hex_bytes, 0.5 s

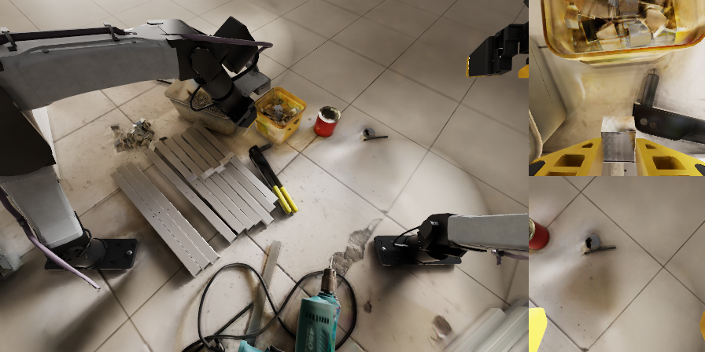R 438 235 351, 1 87 49, 100 -1 -1, 94. L -42 413 399, 31 91 28, 68 -1 -73, 18. Camera 552, 2 88 47, 100 -2 0

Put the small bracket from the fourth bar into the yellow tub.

800800800800800800000A717F79CE8018627F9DC0
